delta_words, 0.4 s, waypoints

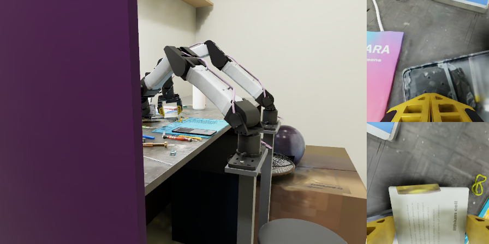R -63 219 1298, 10 97 22, 99 -11 1, 65. L -177 235 1243, 0 61 79, 100 -2 1, 0. Camera 250, 0 20 98, 100 1 0

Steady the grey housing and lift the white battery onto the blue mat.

R right 30 up 31 near 56 tipnear 2 ccw 19 tipleft 4 close 10 L left 2 up 19 away 5 tipaway 2 tipleft 1
